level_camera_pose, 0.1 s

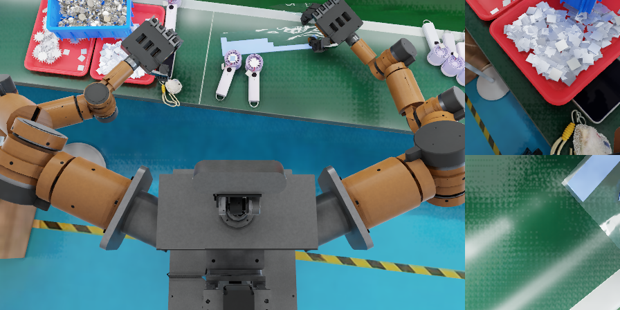R 322 1341 820, -24 96 14, 8 17 -98, 61, tips -98 -73 149, -111 -134 153, -87 -153 152, -37 -90 43, -19 -109 35. L -221 1243 649, -8 99 7, 8 -7 99, 63, tips -95 71 152, -112 136 153, -88 155 151, -37 90 42, -19 109 35. Camera 1358, 1 97 23, 100 -1 0
R580835455476596514508517402061t500500500i500500500m500500500r500500500l500500500 L445811412492599507508493599063t500500500i500500500m500500500r500500500l500500500

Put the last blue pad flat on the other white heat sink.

R584835455476596514508517402060m500499500 L445811412492599507508493599062t501501499
